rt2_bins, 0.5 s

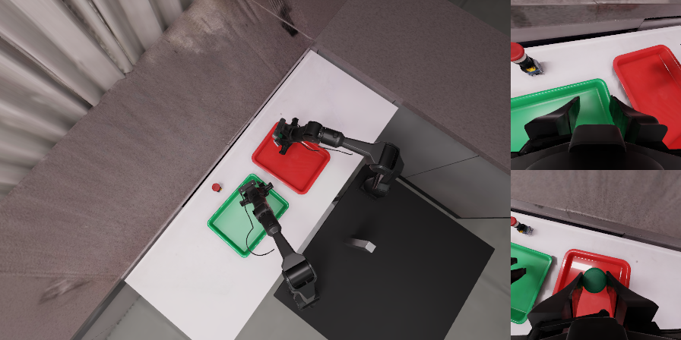R 475 -172 187, 50 14 -85, 24 -97 -2, 37. L 442 54 90, 48 -33 -81, -37 -92 16, 50. Camera 347 167 1273, 11 -15 -98, -80 -60 0

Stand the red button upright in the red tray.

0 112 183 120 127 128 143 255 162 170 137 139 119 96 104
